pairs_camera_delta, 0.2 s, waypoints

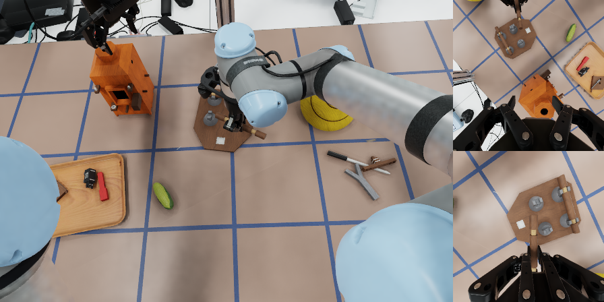R 39 -73 815, 7 42 90, 48 -81 34, 18. L -263 -274 734, 6 42 90, -61 73 -30, 84. Camera 798, -5 -42 -91

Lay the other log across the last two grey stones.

R: position x=-10 y=-11 z=+6 rotation rx=-0.8 ry=-1.5 rz=-3.6 grip=-17 | L: position x=-23 y=-6 z=-9 rotation rx=+0.3 ry=+0.4 rz=+1.3 grip=-1
